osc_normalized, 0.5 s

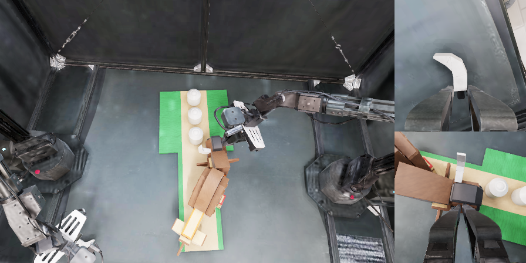R 64 -85 142, -26 58 -77, 92 40 -1, 0. L -232 331 27, 1 0 -100, -89 45 -1, 14. Camera -260 -17 867, 44 2 -90, 8 -100 1

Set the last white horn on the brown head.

[-0.038, 0.231, -0.001, 0.033, 0.014, 0.160, 1.00, 0.001, 0.002, 0.063, -0.002, 0.003, 0.000, 1.00]
